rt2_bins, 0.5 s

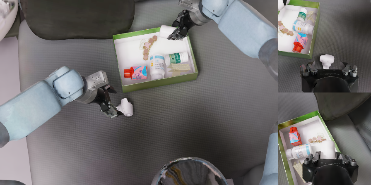R 710 -147 125, 24 38 -90, 90 -44 5, 44. L 489 73 92, 6 -48 -88, -99 -12 0, 80. Camera -45 97 1477, 37 -7 -92, -17 -99 0

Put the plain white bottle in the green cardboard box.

0 129 129 109 128 126 129 172 129 122 113 128 128 110 57
